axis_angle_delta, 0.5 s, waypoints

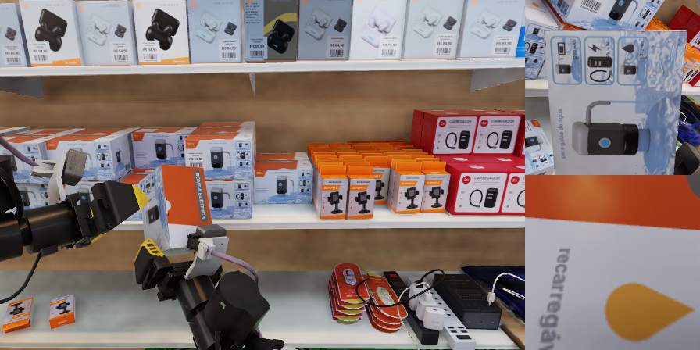R 202 -12 312, 73 51 46, 66 -72 -24, 80. L 164 46 389, 76 -65 -6, -53 -67 51, 93. Camera -321 -173 577, 96 1 -26, 1 -100 0

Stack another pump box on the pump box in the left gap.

right position: 0.0 -0.1 0.1; rotation: -0.58 0.03 -0.82 0.7; gripper: 4.0
left position: 0.1 -0.3 0.3; rotation: 0.19 -0.81 -0.55 0.6; gripper: 9.4
